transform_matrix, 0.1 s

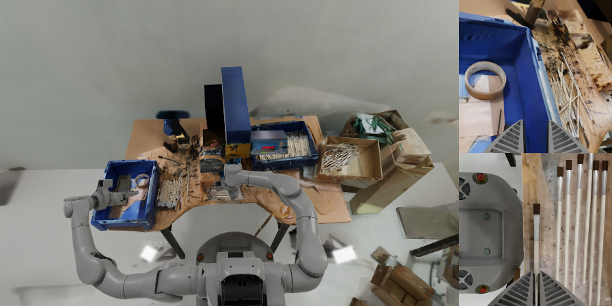R 508 11 35, 3 -1 -100, 100 1 3, 4. L 488 544 179, 53 -43 -73, -22 -90 38, 25. Camera -131 34 1445, 56 -1 -83, -2 -100 0
right matrix: -0.007 1.000 0.026 0.508 1.000 0.007 -0.008 0.011 -0.008 0.026 -1.000 0.035; gripper: 0.004
left matrix: 0.822 -0.217 0.526 0.488 0.040 -0.900 -0.433 0.544 0.568 0.377 -0.732 0.179; gripper: 0.025

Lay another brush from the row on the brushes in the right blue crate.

right matrix: 0.001 0.999 0.045 0.516 1.000 0.000 -0.006 -0.015 -0.005 0.045 -0.999 0.043; gripper: 0.001
left matrix: 0.822 -0.218 0.526 0.488 0.040 -0.900 -0.434 0.544 0.568 0.378 -0.731 0.179; gripper: 0.026
